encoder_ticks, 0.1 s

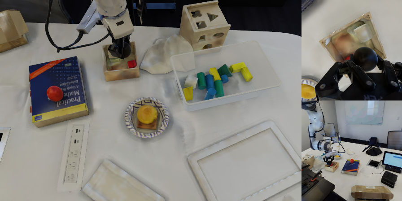R joints -14 38 11 -138 -27 170 -49, 432 35 84, -7 5 -100, -94 34 8, 56. Camera 986 145 749, -46 -1 -89, -1 100 -1
1891,2475,2171,472,1746,3988,1485,56

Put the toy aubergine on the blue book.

1769,2393,2242,454,1764,3903,1388,16
